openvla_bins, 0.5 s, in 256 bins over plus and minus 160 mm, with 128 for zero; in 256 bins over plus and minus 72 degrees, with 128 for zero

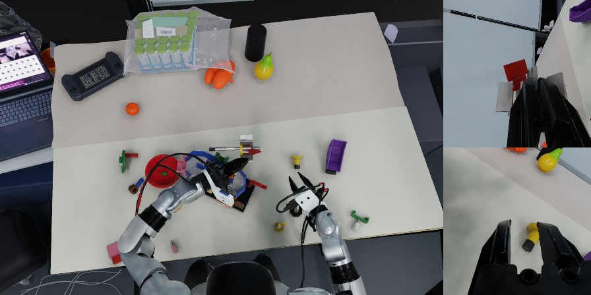R 213 87 961, -37 -72 59, 78 -59 -22, 23. L 60 37 883, 88 -44 16, 10 52 85, 3. Camera 1021, -1 -36 -93

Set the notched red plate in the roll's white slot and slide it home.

94 93 65 143 131 54 69 128 128 128 128 128 128 0
